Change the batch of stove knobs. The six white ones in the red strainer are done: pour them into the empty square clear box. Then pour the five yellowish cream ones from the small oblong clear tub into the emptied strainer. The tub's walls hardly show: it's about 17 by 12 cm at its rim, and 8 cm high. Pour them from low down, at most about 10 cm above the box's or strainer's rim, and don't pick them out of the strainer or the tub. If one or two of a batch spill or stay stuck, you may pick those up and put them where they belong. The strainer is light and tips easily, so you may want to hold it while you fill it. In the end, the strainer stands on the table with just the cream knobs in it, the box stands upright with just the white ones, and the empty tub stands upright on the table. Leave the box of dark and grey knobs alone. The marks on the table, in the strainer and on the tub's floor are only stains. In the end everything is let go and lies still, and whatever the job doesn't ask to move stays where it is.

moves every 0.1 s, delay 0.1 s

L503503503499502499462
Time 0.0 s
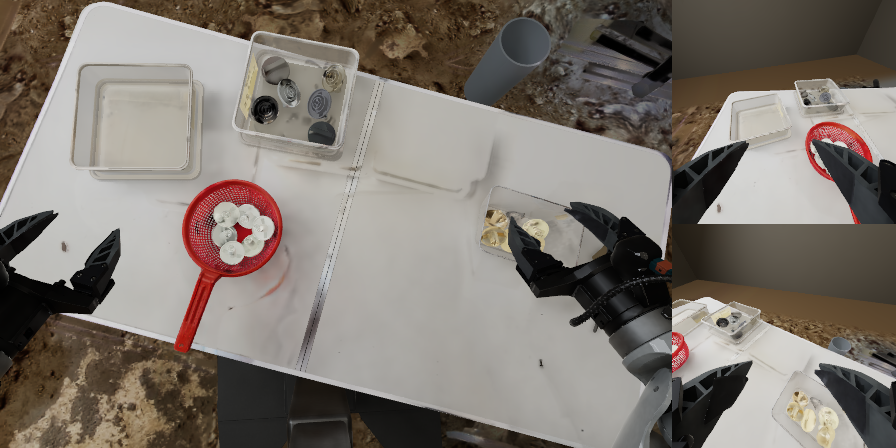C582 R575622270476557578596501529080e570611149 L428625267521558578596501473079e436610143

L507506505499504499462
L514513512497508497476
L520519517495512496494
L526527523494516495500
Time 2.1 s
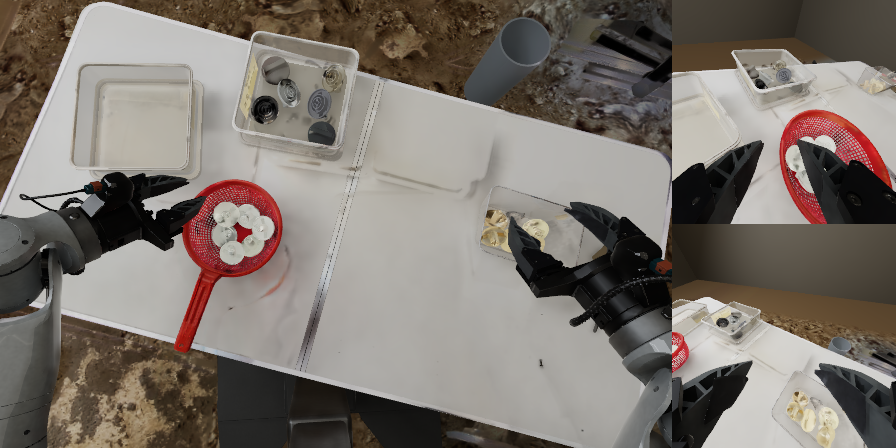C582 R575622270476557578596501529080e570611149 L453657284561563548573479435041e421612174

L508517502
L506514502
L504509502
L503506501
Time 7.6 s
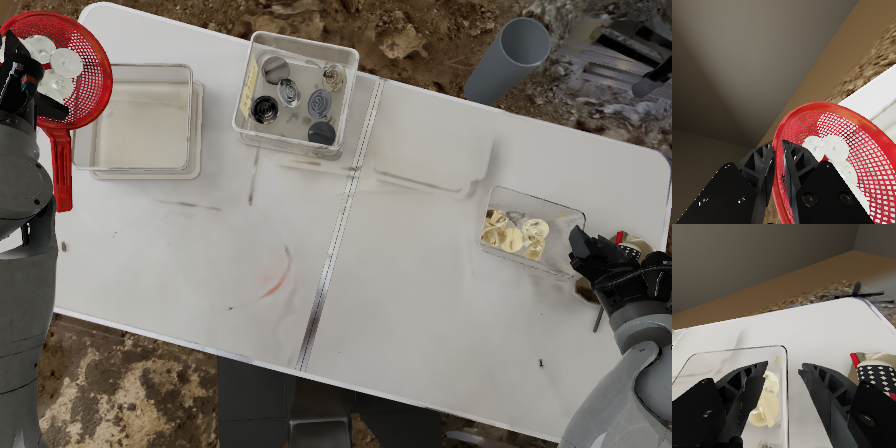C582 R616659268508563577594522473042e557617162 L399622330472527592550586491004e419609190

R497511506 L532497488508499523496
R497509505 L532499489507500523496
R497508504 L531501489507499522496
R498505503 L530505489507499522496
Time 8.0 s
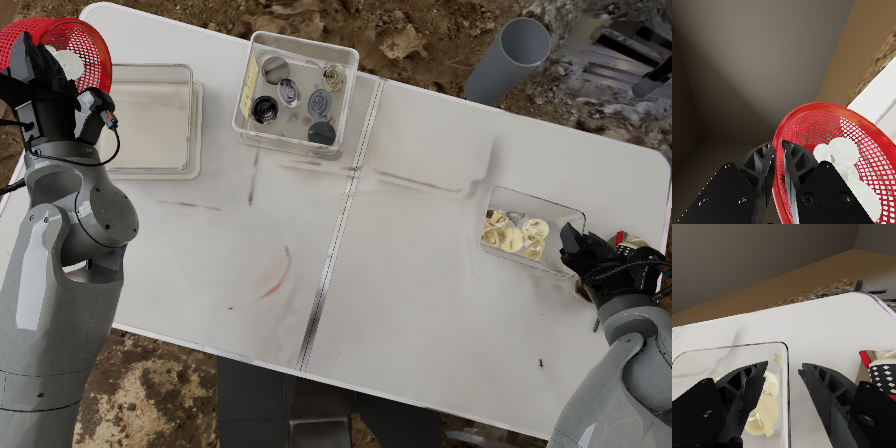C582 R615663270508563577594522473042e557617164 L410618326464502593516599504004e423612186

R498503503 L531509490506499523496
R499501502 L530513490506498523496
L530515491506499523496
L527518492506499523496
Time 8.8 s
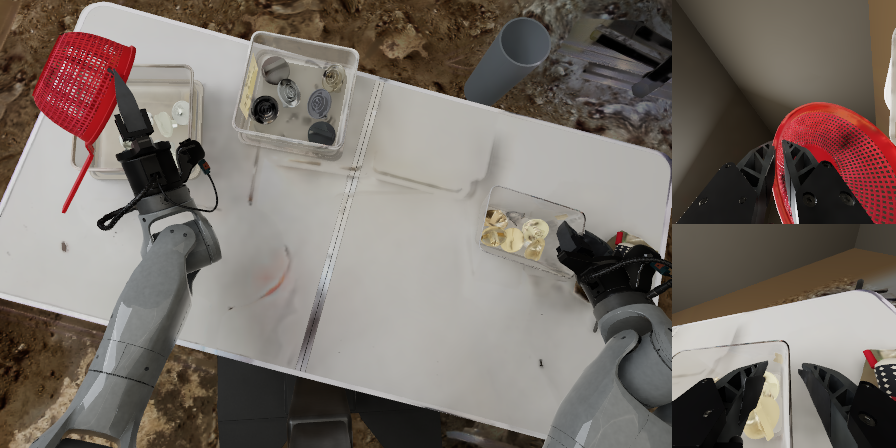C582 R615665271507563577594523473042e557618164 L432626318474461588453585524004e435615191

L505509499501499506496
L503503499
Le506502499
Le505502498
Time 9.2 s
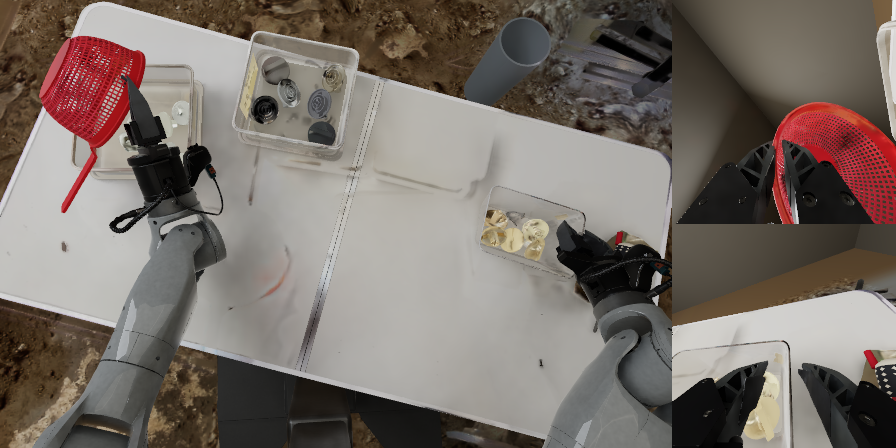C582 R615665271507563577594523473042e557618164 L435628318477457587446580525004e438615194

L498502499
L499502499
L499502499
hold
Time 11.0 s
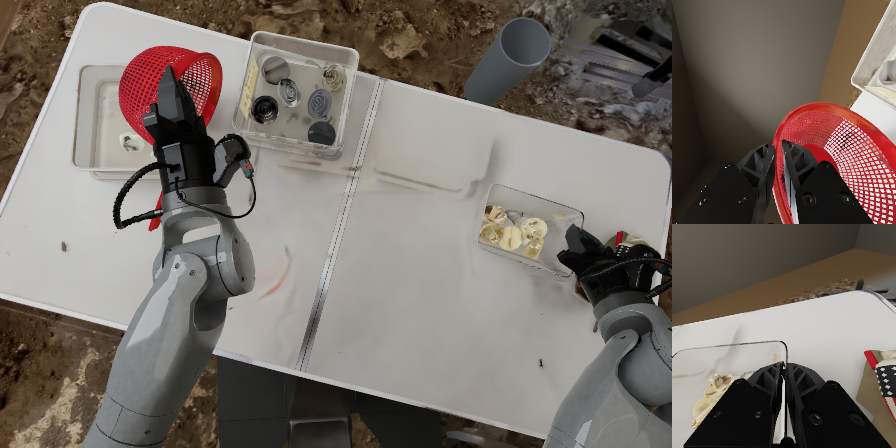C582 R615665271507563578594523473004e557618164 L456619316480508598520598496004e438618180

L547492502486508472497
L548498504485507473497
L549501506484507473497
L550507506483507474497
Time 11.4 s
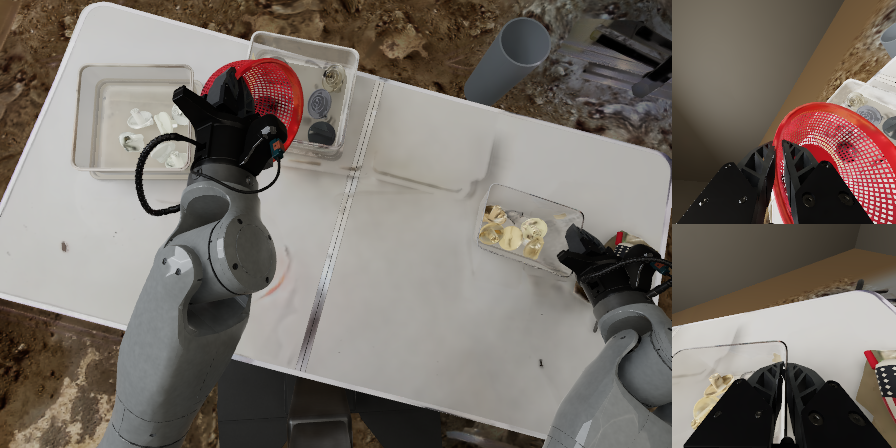C582 R615665271507563578594523473004e557618164 L477620316501537593556577469004e447618185

L549512507482507475497e537496523
L551520507480507475497e539493524
L552525507479507474497
R500495500 L551532507477508475497
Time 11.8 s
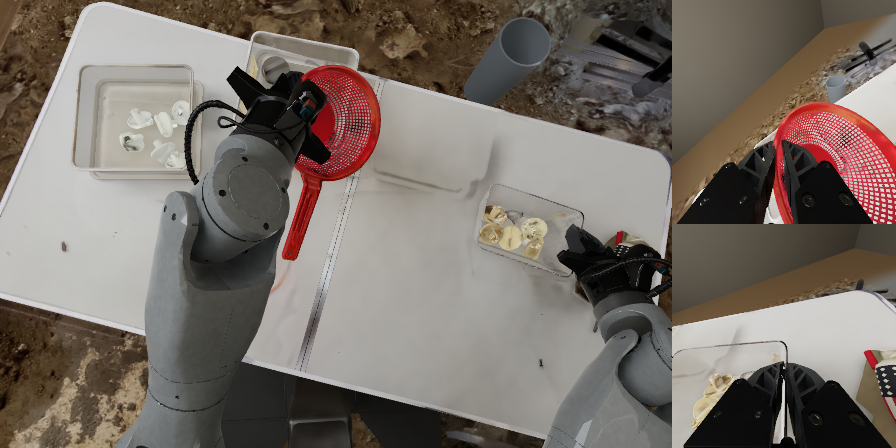C582 R615665271507563578594523473004e557618164 L500627318529556577573539444004e461616195

R500490501 L551536507476508476497
R498479506 L549537505479507480497
R495470510501499500498 L548538503482507484497
R489459524502496499498 L542537500486505489497
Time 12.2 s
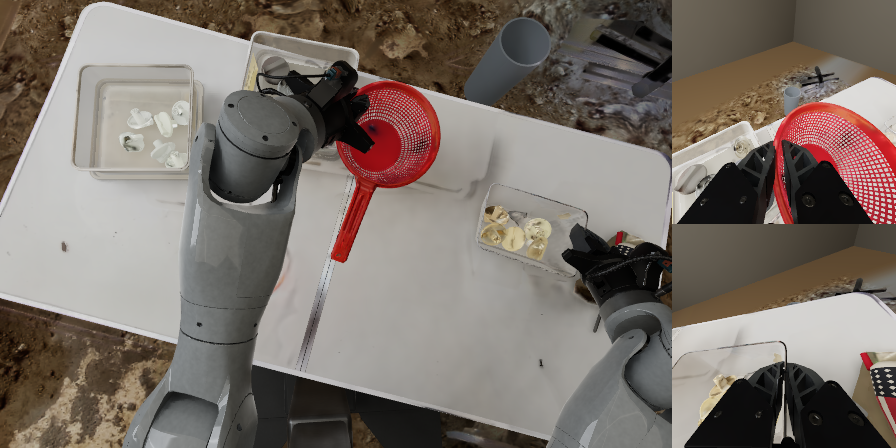C582 R614660271507564576593522472003e557618165 L522642319557564552571494430004e470610207

R483454533502494499498 L536535500491504493497
R477450543504493495498 L528532498495503496497
R474450548505492490498 L519529498497501499497
R468451550507492485498 L512524499e497495509
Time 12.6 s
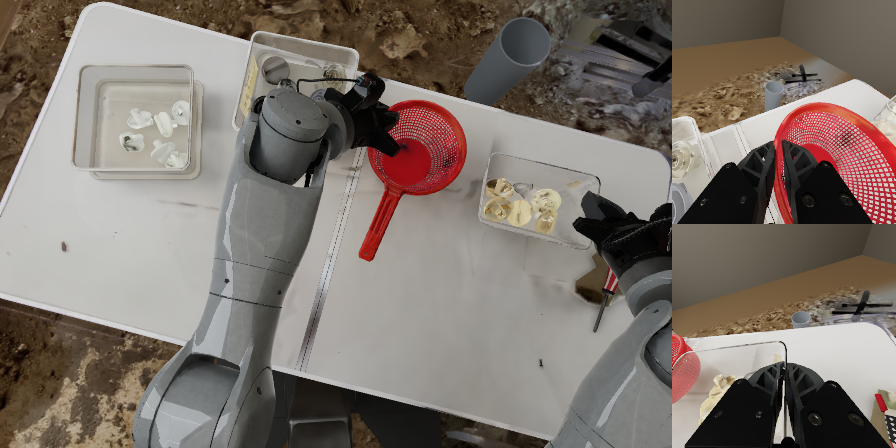C582 R608644284506563577596517479003e561618171 L535657319564564542567480428004e475604214

R466452550509493480498 L508520499e493497508
R462460547510492480498 L500515499
R461467544510492481498 L500509499
R467478535508493483498e491500513 L500503501
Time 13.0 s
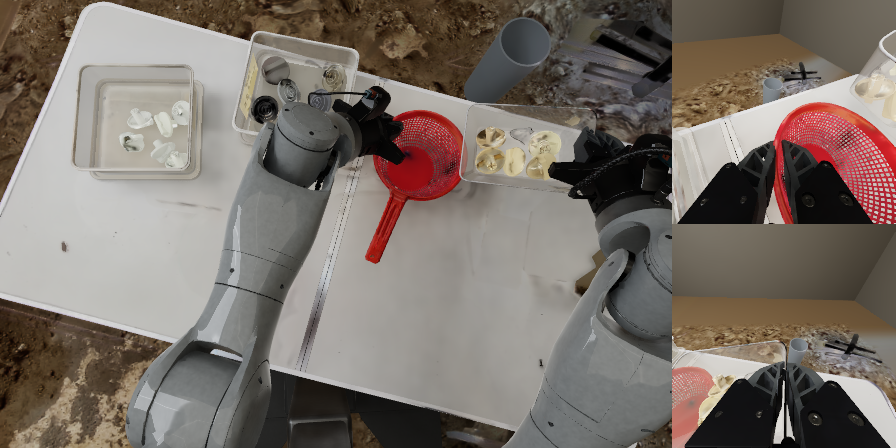C582 R597627303516551585599489488003e560618179 L538664318565564542567479428004e474603217

R470485529507494486498 L499503500
R479492519505496491498 L499503500
R485496512504497495498 L499503499
R493498505502498498498 L498502499
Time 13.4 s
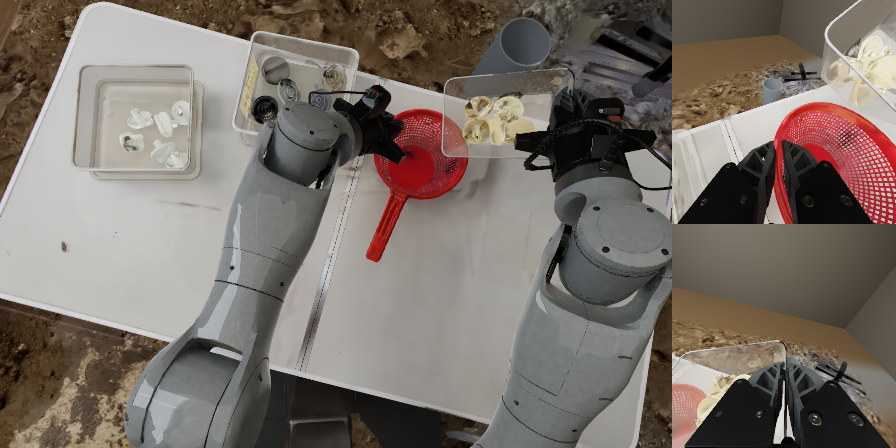C582 R588622313519540590596471493003e558619183 L538664319565563542566479428004e474602218

R496499502 L498502499e494502500
R498498501 L499503499e494502501
R498498501 L499503499
R498498501 L499502499
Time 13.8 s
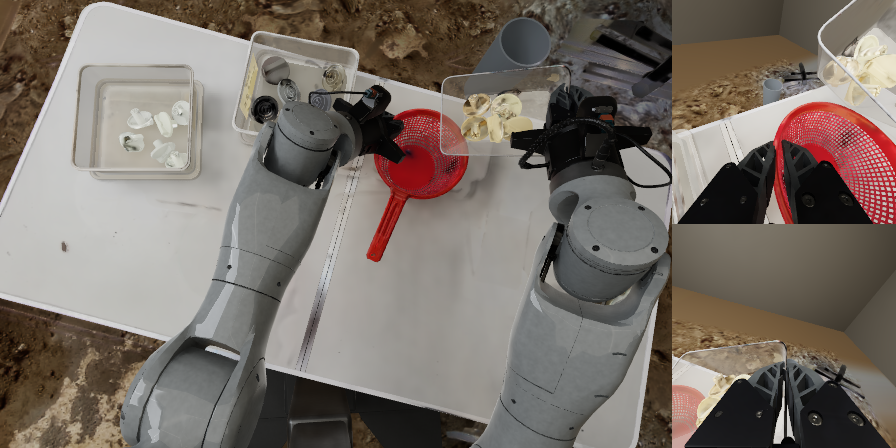C582 R587622314519539590595470493003e558619183 L538664319565564542566479428004e473602218

R498498501 L499502499
R498498501 L499502499
L499502499
L499502499
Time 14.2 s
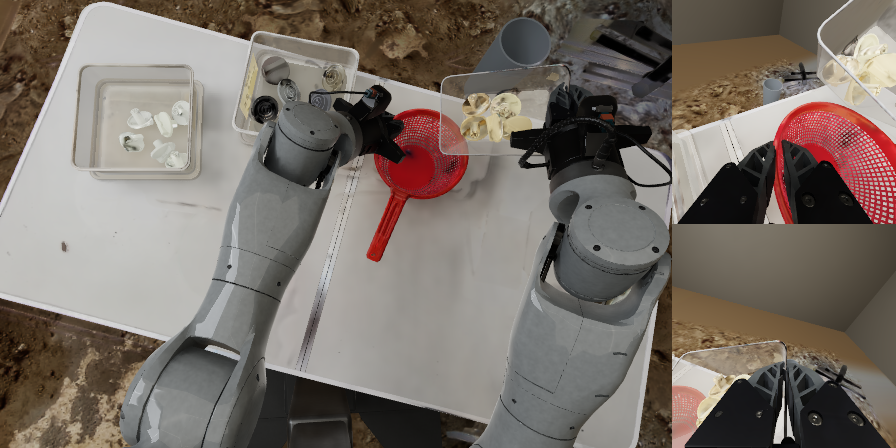C582 R587622314518539590595471494003e558619183 L538664319565564542566480428004e473602218

L498502499
L499502499
L499502499
R499498499501500497498 L499502499
R497496499502500495498 L499502499
R492493497505500489498 L499502499
R487489496508499484498 L499502499
R479492495508498481498 L499502499
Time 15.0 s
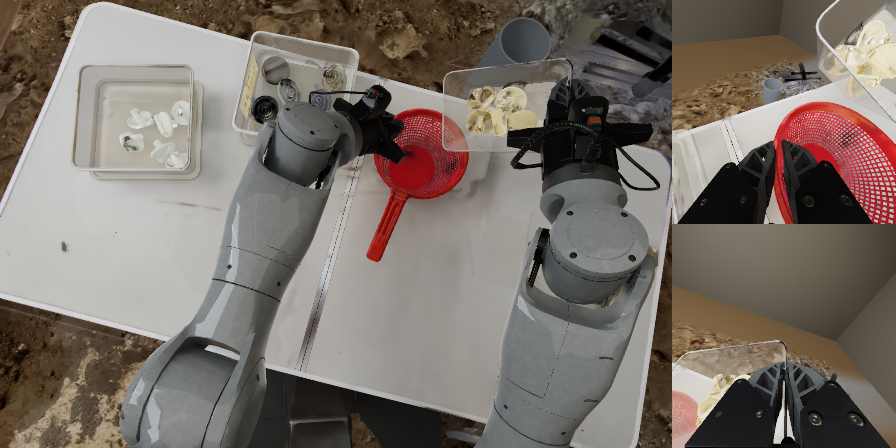C582 R585617314522530593591459491003e558619180 L538664319565564542566480428004e473602218

R477493495509499479498 L499502499
R472496493509498479498 L499502499
R471500492509498479498 L499502499
R471500489509498479498 L499502499
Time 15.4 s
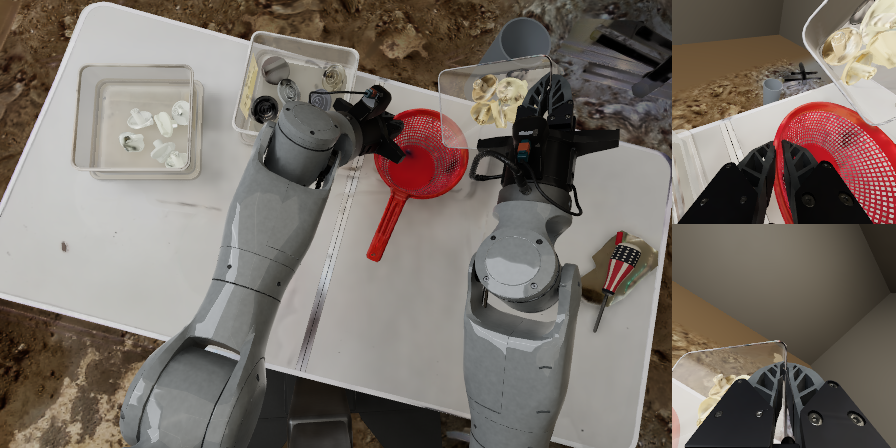C582 R575612313527508596574435484003e557619173 L538664319565564542566480428004e473602218

R471500487509498479498 L499502499
R471498486509499479498 L499502499
R470498485509499479498 L499502499
R468499485510498479498 L499502499
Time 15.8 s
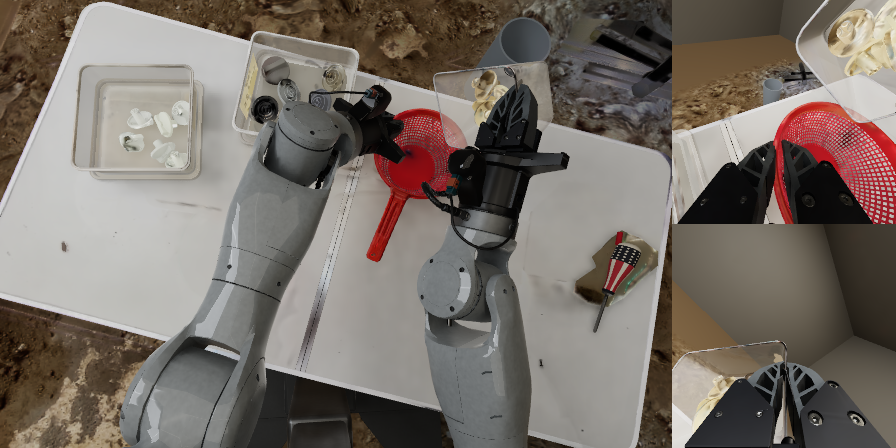C582 R564609308525485596550418474003e558618168 L538664319565564542566480428004e473602218

R469502484510498479498 L499502499
R470506484509498480498 L499502499
R472509485509498481498 L499502499
R477510488507499484498 L499502499
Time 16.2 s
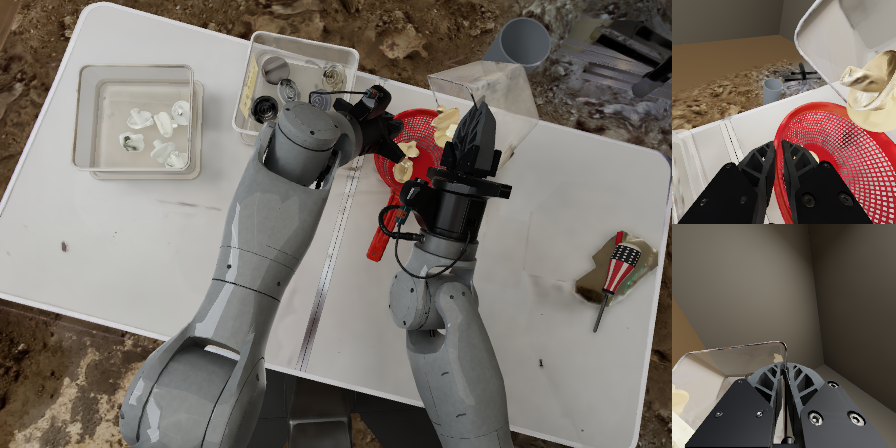C582 R551607301515463592525412460003e560618167 L538664319565564542566480428004e472602218

R482510491506499487498 L499502499
R488506494504499491498 L499502499
R493506497502500494498 L499502499
R496502498502500497498 L499502499
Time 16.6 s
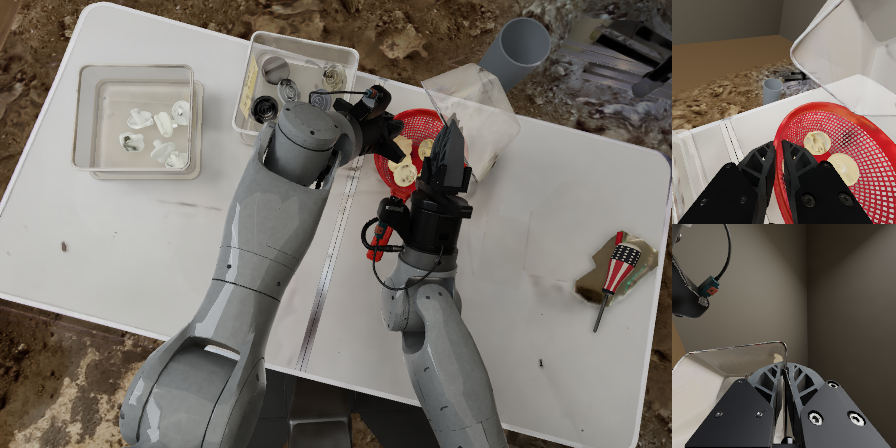C582 R545610298507454589510412454003e561618168 L538664319565564542566480428004e472602218

R498502500 L499502499
R499501500 L499502499
L499502499
L499502499
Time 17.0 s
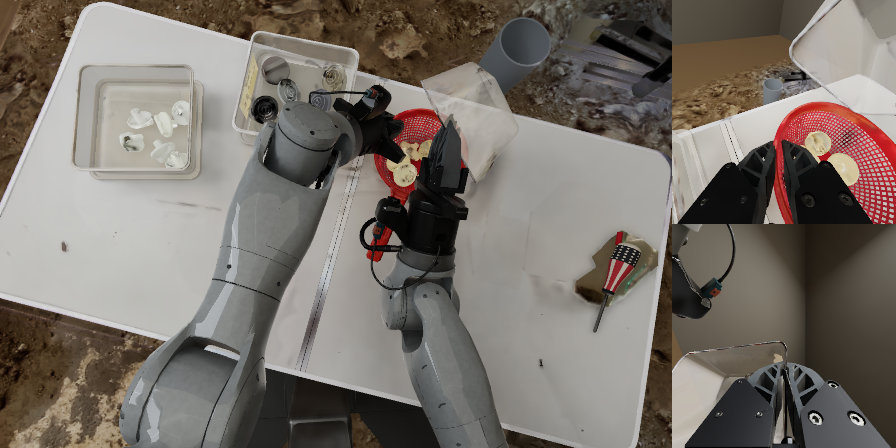C582 R544611298506453588509412453003e561618168 L538664319565564542566480428004e472602218

L499502499
L499502499
L499502499
R503498500498500503498 L499502499500500500540
R506496500497501506498 L499502499500500500540
R516493499493503513498 L499498500500500500540
R524493498490504519498 L500492502500500499540
R534492494488505526498 L497486502501500499531
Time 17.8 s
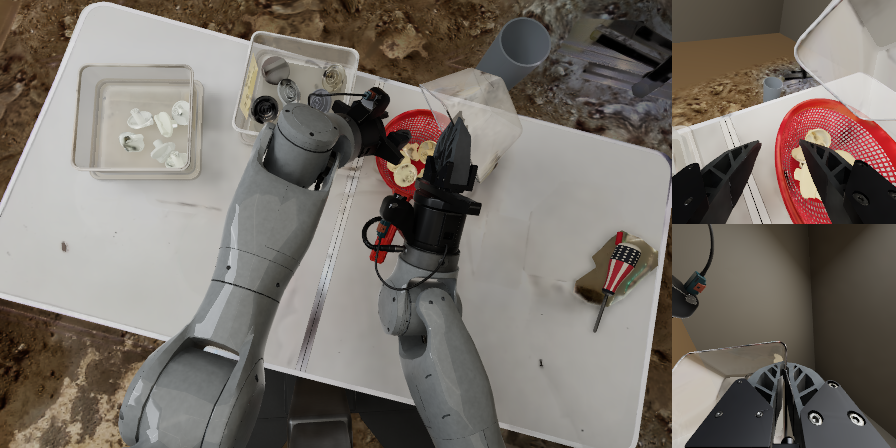C582 R548609298514462591521411460003e560617165 L538665318564564541567479428054e472603217

R543497492485505530498 L494482500501500500516
R549502488486505531498 L490474498
R553508485486506532498 L488467497e484510491
R555516483486507532498 L482460496e480511490
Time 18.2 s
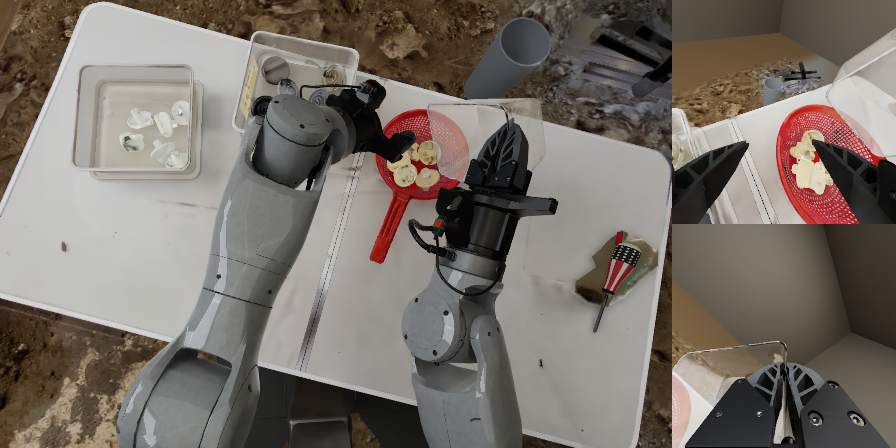C582 R565611295530493595558422476003e556616156 L534657317564565541567478429078e470605215

R556519481487507532498 L479457492
R556527479488506532498 L492461497502495499500
R556531479489507532498 L504468504502491499500
R554538478489507532498 L511479503501493498500
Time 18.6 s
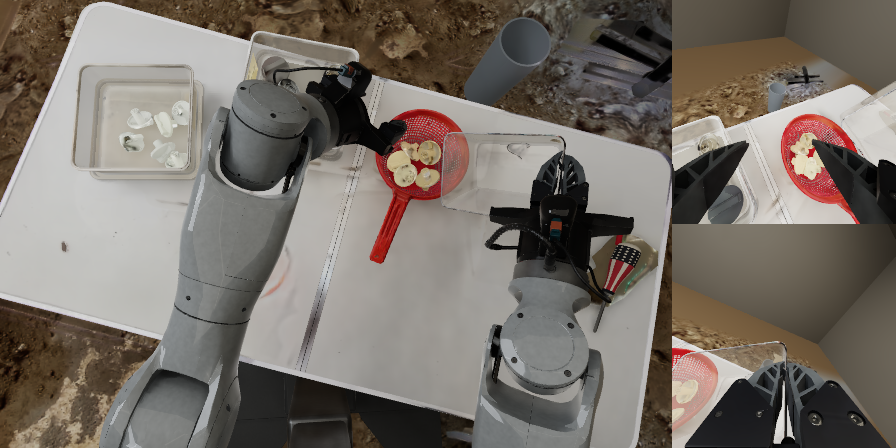C582 R585622288531529590588456483003e552615153 L528643316562565545571480432078e466609211

R551539479490507532498 L509486505501495499500
R547544478490507530498 L505494502
R542544480492506529498 L504496500
R534542482494505524498 L501497501
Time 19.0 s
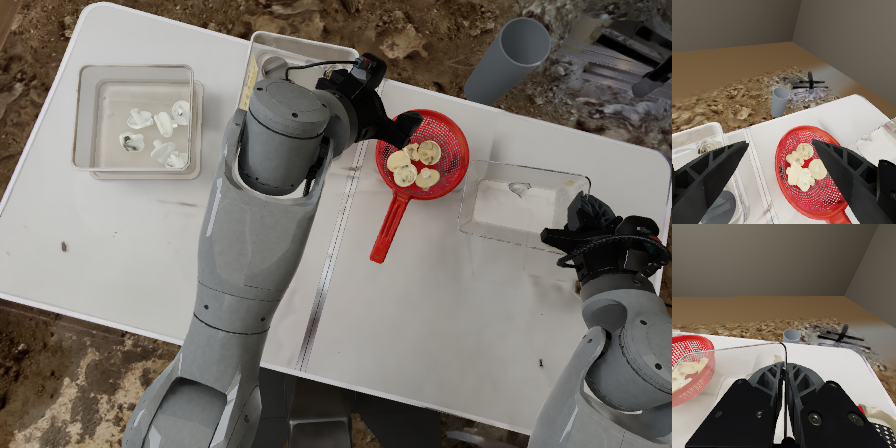C582 R603640279517554582598499480003e554616158 L531639317559564549574480436078e471608210

R530539483495505518498 L501497501
R520535486497504512499 L501497501
R516531489498503507498 L501497501
R509526493499501504498 L501497501
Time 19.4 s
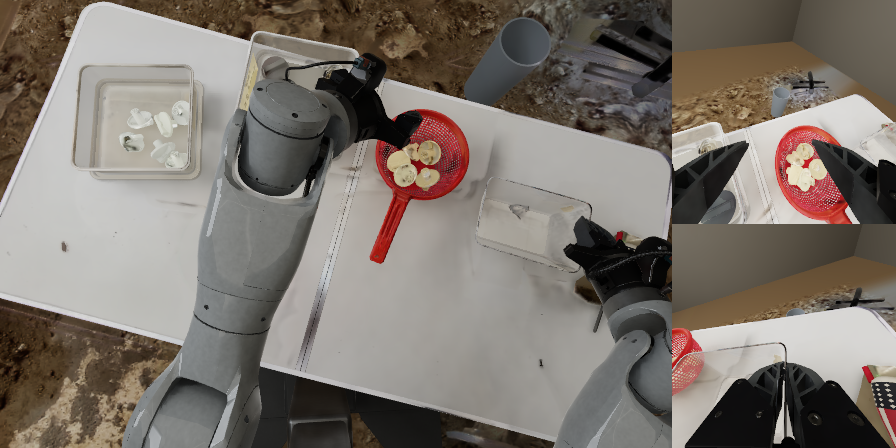C582 R613656273508562578594521473003e559617161 L531639317559564549574480436078e471608210

R507521496 L500498500
R503513498
R501509498
R500506498
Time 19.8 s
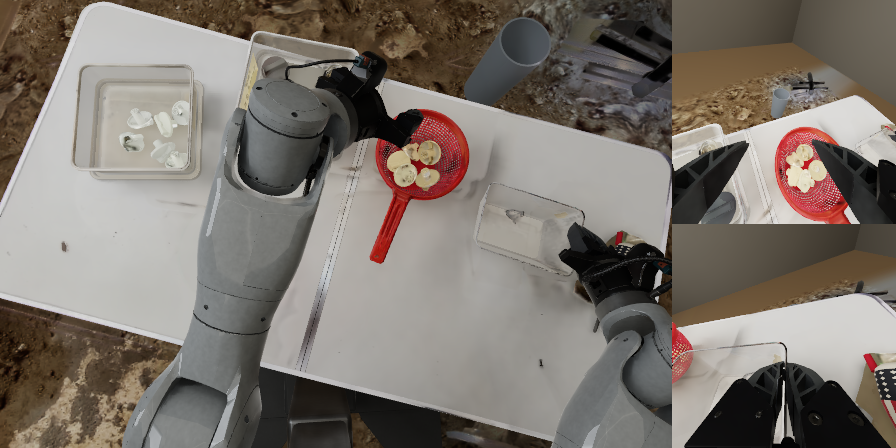C582 R615663271507562578594522473003e560617162 L531638317559564549574480436078e471608210

R500504498
R500503498
R500502498
R500502499
hold
R500500499500500500540
R500499499500500500540
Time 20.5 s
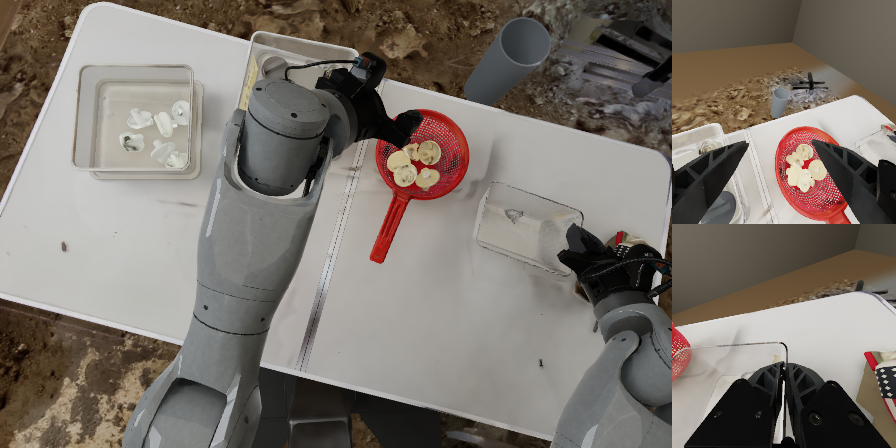C582 R615664271507562578594523473009e560617162 L531638317559564549574479436078e471608210

R501495499500500500540
R501492498501500500540
R503483495501500499532
R503476491501500499516
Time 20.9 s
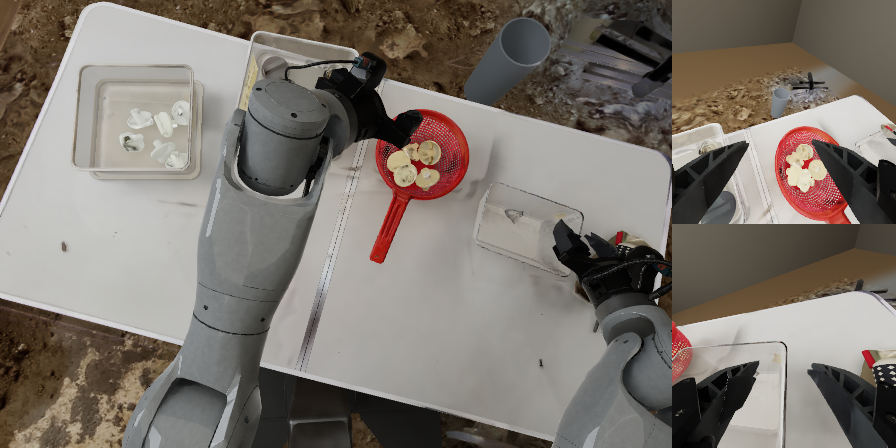C582 R615663270507563577593523473070e559617161 L531638317559564549574479436078e471608210

R504466486
R505461481
R505462479
R503466479
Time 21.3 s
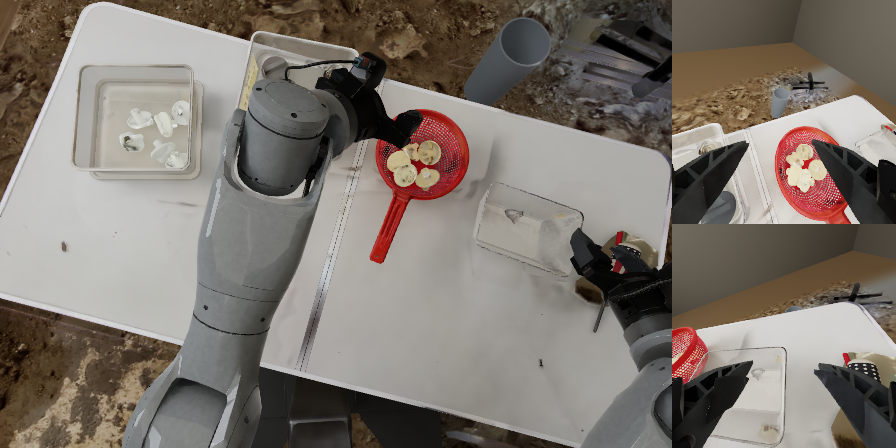C582 R616650264507563578593523473079e559615156 L531638317559564549574479436078e471608210

R502476484
R501485490
R500492495
R500496499
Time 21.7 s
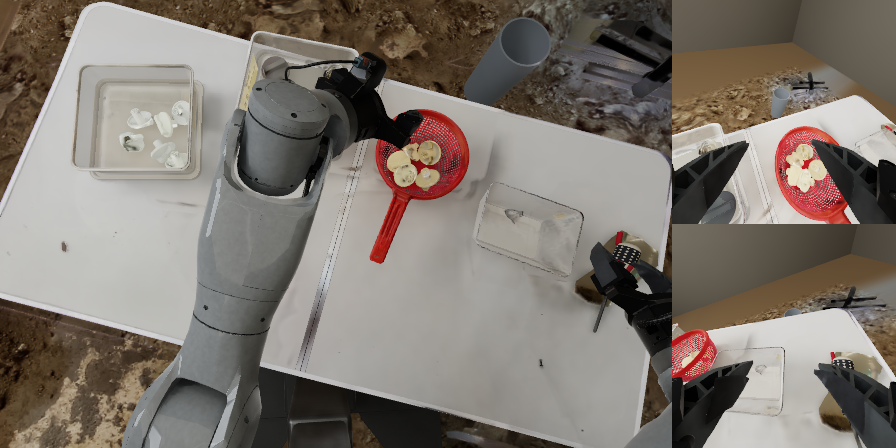C582 R616643258508562578594522473079e559613151 L531638317559564549574479436078e471608210

R499497500
R499497501
R499497501
R500497501
R500498501
hold
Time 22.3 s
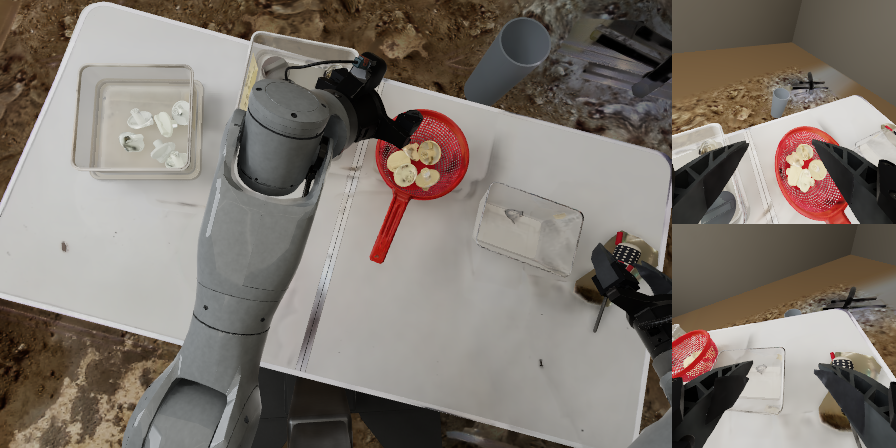C582 R616642258508562578594522473079e559613151 L531638317559564549574479436078e471608210

hold
hold
hold
hold
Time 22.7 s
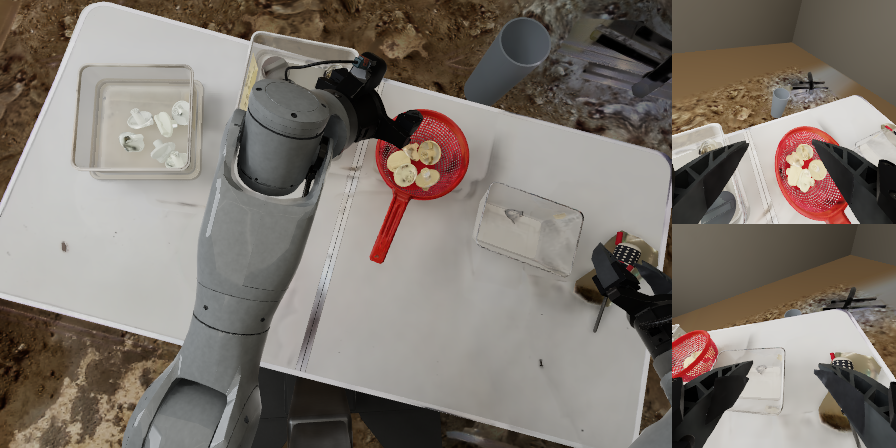C582 R616642258508562578594522473079e559613151 L531638317559564549574479436078e471608210

hold
hold
hold
hold
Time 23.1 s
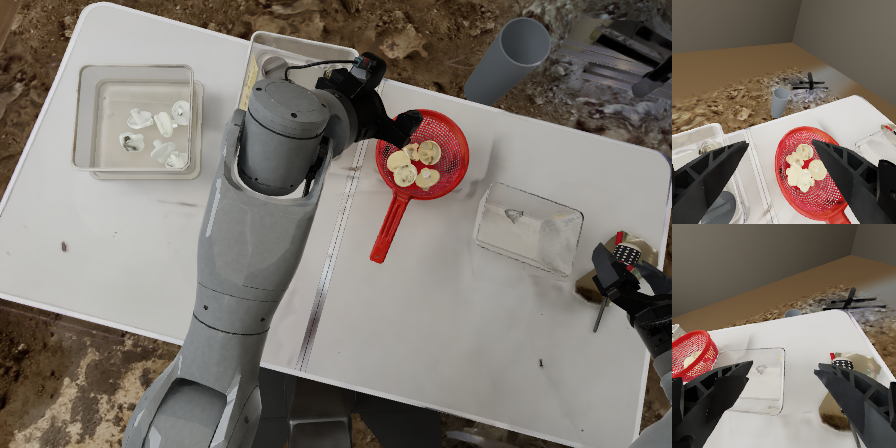C582 R616642258508562578594522473079e559613151 L531638317559564549574479436078e471608210

hold
hold
hold
hold
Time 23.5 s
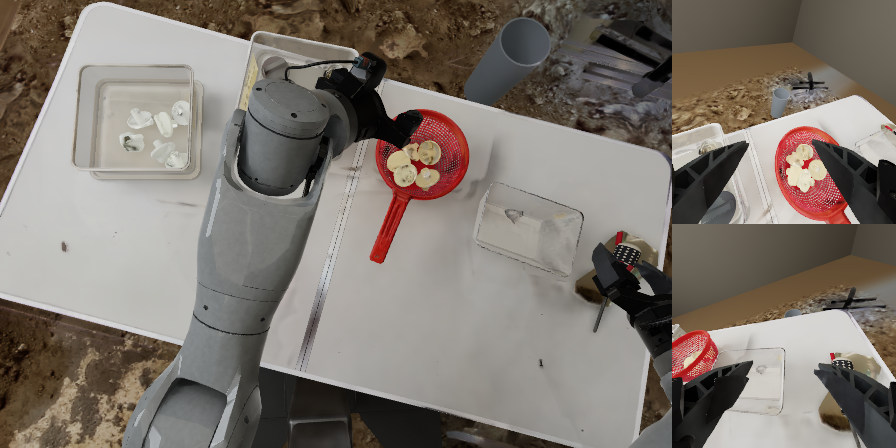C582 R616642258508562578594522473079e559613151 L531638317559564549574479436078e471608210

done
